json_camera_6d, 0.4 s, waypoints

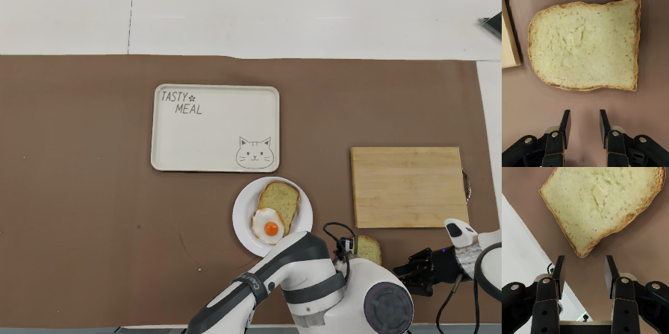R 382 288 665, -48 51 71, 59 -41 69, 40. L 230 250 682, 12 17 98, -17 97 -15, 36. Camera 757, 2 -15 -99
{"right": {"position": [0.382, 0.288, 0.665], "rotation": [-0.649, -0.754, 0.102, 0.589, -0.413, 0.695], "gripper": 0.040}, "left": {"position": [0.230, 0.250, 0.682], "rotation": [0.979, 0.144, -0.146, -0.166, 0.974, -0.151], "gripper": 0.036}}

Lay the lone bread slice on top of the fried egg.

{"right": {"position": [0.379, 0.289, 0.678], "rotation": [-0.651, -0.752, 0.102, 0.587, -0.413, 0.697], "gripper": 0.040}, "left": {"position": [0.232, 0.255, 0.696], "rotation": [0.979, 0.143, -0.147, -0.165, 0.974, -0.153], "gripper": 0.036}}
